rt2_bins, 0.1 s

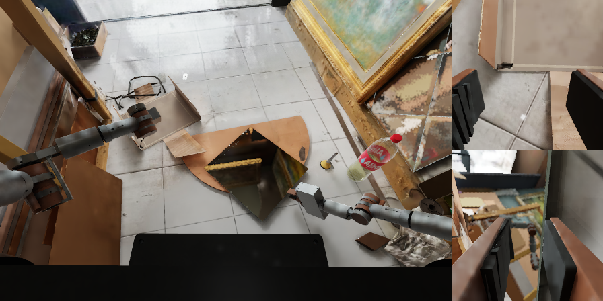R 492 -280 51, 52 56 -64, -44 -47 -77, 19. L 741 374 203, 41 29 -86, 59 -80 1, 52. Base. Camera 154 -2 959, 53 1 -85, 1 -100 -1

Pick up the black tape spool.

0 124 121 142 126 126 127 185 128 128 128 128 128 128 70 128 128 128
